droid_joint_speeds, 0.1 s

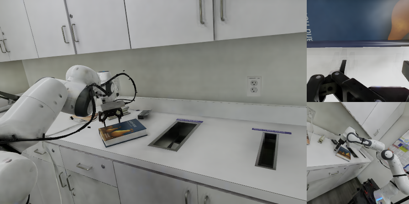R joints 8 60 26 -55 -22 116 -23, 742 313 27, 6 7 -100, -79 62 0, 88. Camera -144 -560 506, 81 51 -28, 50 -86 -11

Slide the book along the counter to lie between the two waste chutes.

[-0.01, 0.01, -0.01, -0.03, -0.01, 0.01, 0.01, 0.00]
